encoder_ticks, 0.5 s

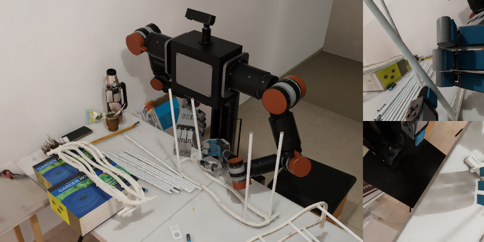R joints 83 -95 -17 77 -77 -76 -89, 43 -25 41, -23 -8 -97, -97 8 22, 142, tips -102 -34 149, -166 -203 125, -134 -219 125, -105 -236 124. L joints -91 -63 -57 98 -89 -92 8, 202 147 88, 73 -68 -8, -67 -74 11, 0, tips -98 74 130, -84 90 117, -48 87 88, -24 101 77. Camera 1417 1106 1380, -62 -55 -56, -67 75 0
2990,968,1851,2921,1170,1178,1031,142,-102,-34,149,-166,-203,125,-134,-219,125,-105,-236,124,1007,1333,1399,3157,1040,997,2134,0,-98,74,130,-84,90,117,-48,87,88,-24,101,77

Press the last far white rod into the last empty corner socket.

2990,968,1851,2921,1170,1178,1031,142,-102,-34,149,-166,-203,125,-135,-219,125,-105,-236,123,1006,1323,1402,3141,1048,1000,2144,0,-98,74,130,-84,90,117,-48,87,89,-24,102,78
